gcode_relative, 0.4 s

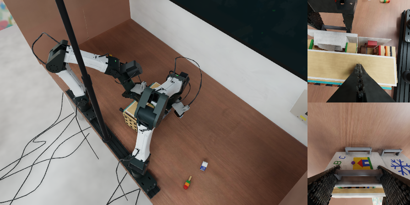R 325 -84 99, -6 26 -96, -99 -16 2, 85. L 222 11 142, 14 -56 -82, -97 -25 1, 0. Camera -168 -549 1070, 38 44 -81, 76 -65 0

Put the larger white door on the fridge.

T1 G91 G1 X7.0 Y5.5 Z5.8 A1.4 B-1.4 C-0.5 S44.3
T2 G91 G1 X0.5 Y0.8 Z0.2 A0.1 B-0.1 C0.2 S0.0
